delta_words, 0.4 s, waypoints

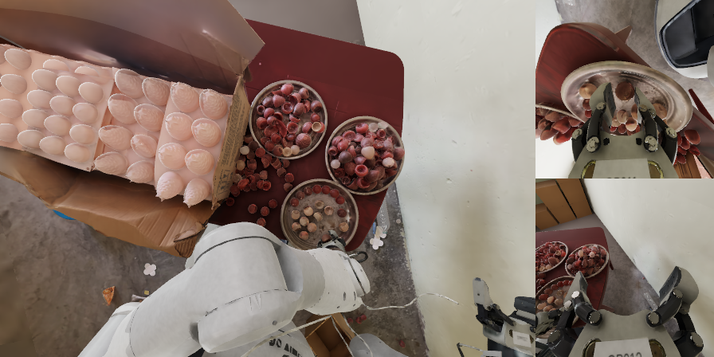R 501 407 -237, 28 29 91, 95 2 -30, 126. L 206 682 -238, 16 99 4, -87 16 -46, 34. Camera 704, 0 100 -4, 100 0 0

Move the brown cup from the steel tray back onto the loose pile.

L right 0 tipaway 0 close 14
